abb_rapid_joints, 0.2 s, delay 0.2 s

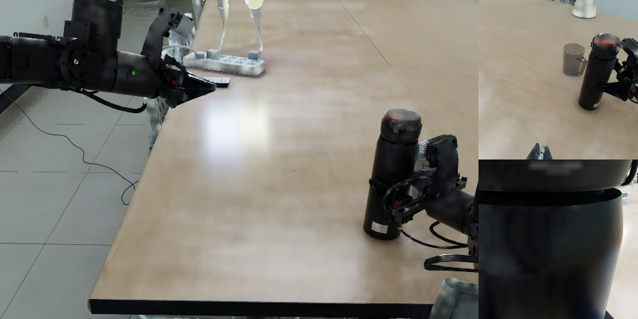R joints -8 117 41 76 -50 1, 455 -231 103, 74 67 -1, 67 -74 -4, 65. L joints -17 91 74 -6 40 15, 411 68 268, 50 -81 -30, -85 -53 1, 0. Camera -333 -47 536, 89 8 -46, 9 -100 0
T_ROB_R: MoveAbsJ [-8.1,117.3,41.4,76.3,-50.0,1.0], vmax, fine, tool0;
T_ROB_R: g_MoveTo 65.4;
T_ROB_L: MoveAbsJ [-17.2,91.0,74.3,-6.1,39.7,15.4], vmax, fine, tool0;
T_ROB_L: g_MoveTo 0.0;

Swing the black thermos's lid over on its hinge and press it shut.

T_ROB_R: MoveAbsJ [-8.6,117.5,41.6,76.3,-48.6,0.3], vmax, fine, tool0;
T_ROB_R: g_MoveTo 24.7;
